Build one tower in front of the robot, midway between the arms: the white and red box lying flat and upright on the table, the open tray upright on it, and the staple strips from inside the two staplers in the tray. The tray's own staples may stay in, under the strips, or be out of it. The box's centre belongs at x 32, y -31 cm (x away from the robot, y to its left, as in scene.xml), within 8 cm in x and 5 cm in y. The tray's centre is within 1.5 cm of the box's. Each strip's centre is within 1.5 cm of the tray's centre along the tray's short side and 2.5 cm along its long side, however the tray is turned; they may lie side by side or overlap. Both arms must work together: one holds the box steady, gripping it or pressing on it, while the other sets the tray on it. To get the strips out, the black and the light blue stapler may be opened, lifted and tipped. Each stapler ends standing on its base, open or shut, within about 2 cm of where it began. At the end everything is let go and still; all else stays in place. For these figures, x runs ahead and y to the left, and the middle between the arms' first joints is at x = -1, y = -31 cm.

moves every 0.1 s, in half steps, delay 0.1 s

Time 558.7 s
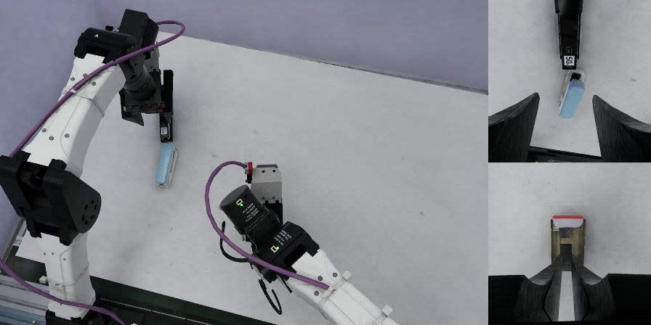C569 R511678281498583555600499506012 L448667338500598519600499510059

R496514509511500502500 L500508500
R493514508509500502500 L500508500
R493514508506500501500 L498506502
R491510508506500501500 L500504502
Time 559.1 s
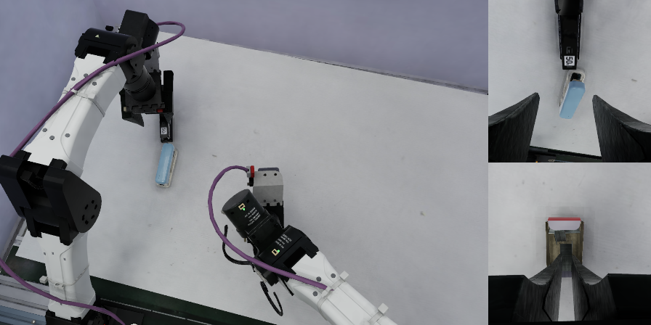C569 R512680282498582557600499505012 L448667338499598518600499510059

R491512506
R494516501
R494518499 L500496502
R493516497 L500496502
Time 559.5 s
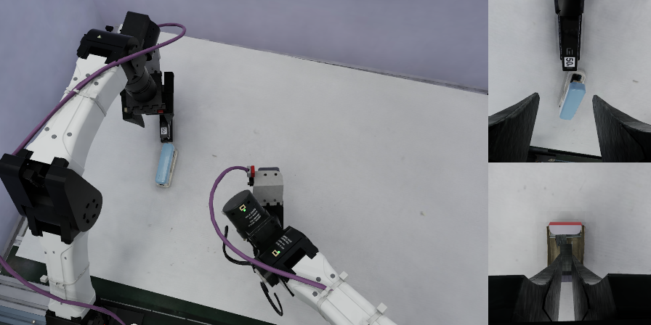C569 R512681283498581559600500504012 L448668338499598517600499510059

R493514497 L500496502
R493514497 L500496502
R493514497 L500496502
R493514497 L500496502
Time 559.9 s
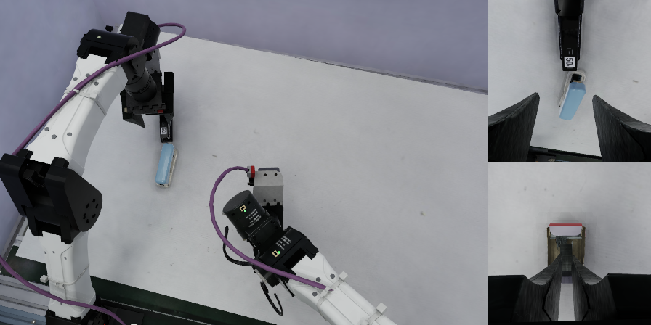C569 R512681283497580560600500504012 L448668338499598517600499510059

R495514497 L500496502
R495514495 L500496502
R495514497 L500496502
R497514497 L500496502
R497514497 L500496502
R497514497 L500496502
R497514497 L500496502
R497514497 L500496502
R497514497 L500496502
R497514497 L500496502
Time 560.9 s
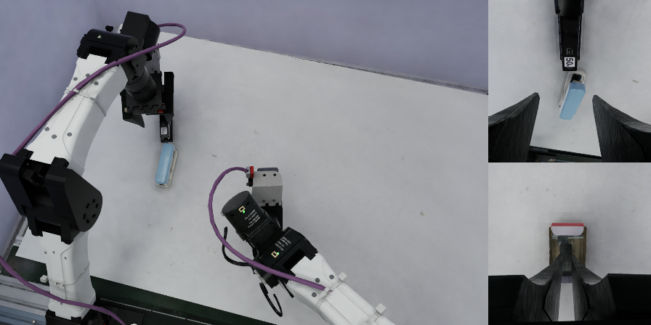C569 R511681283497580560600500505012 L448668338499598517600499510059

R500514498 L500496502
R502512500 L500496502
R502508500 L500496502
R502504500 L500496502
